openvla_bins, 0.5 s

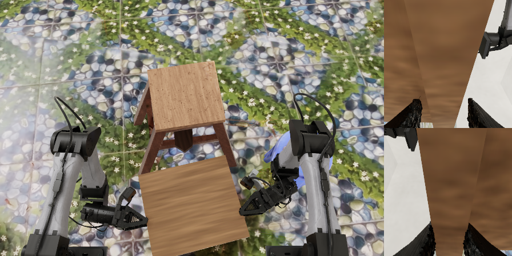R 161 269 983, -89 42 -20, -2 41 91, 25. L -149 295 969, 99 15 -6, 1 -44 -90, 42. Camera 1288, 1 -41 -91

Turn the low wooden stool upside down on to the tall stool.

128 128 128 128 128 128 65 128 128 128 128 128 128 114
